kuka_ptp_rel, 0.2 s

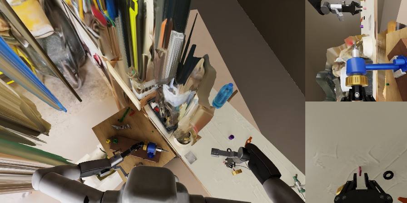R joints 17 105 -51 -111 19 20 50, 251 -455 42, 2 0 -100, 97 -25 2, 18. L joints -45 68 110 -107 41 7 47, 318 87 99, 58 -81 -1, -1 1 -100, 24. Camera 37 12 1202, 47 2 -88, 5 -100 1

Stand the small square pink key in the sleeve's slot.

R: PTP_REL {A1 -0.30, A2 -0.40, A3 -0.31, A4 0.34, A5 -0.60, A6 -0.98, A7 -0.40}
R: GRIP(17.4)
L: GRIP(0.0)
